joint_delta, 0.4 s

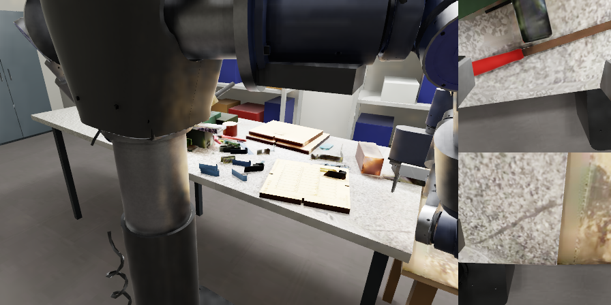R joints 118 -71 -68 -105 13 139 -4, 413 -461 116, -1 2 -100, -1 -100 -2, 86. L joints 59 79 -92 -110 -17 138 -11, 420 481 135, 4 -2 -100, -19 -98 1, 75. Camera -393 -412 503, 76 51 -39, 56 -83 1

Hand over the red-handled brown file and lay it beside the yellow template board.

R514493473501506504530489 L535454514482439478628477
